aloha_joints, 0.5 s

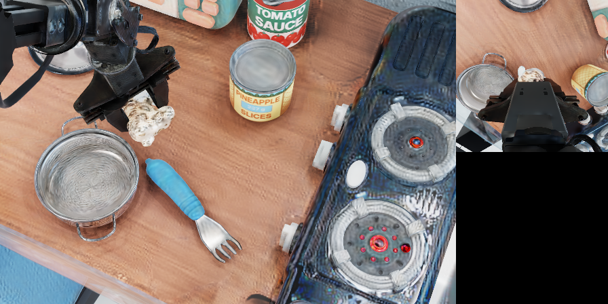R joints 16 17 29 -5 35 -41, 308 74 63, 14 -5 -99, 86 -48 15, 29. Camera 22 -177 666, 41 22 -88, 47 -88 0
[0.285, 0.292, 0.512, -0.081, 0.617, -0.721, 0.56]

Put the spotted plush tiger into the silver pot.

[0.359, 0.180, 0.723, 0.047, 0.636, -0.417, 0.00]
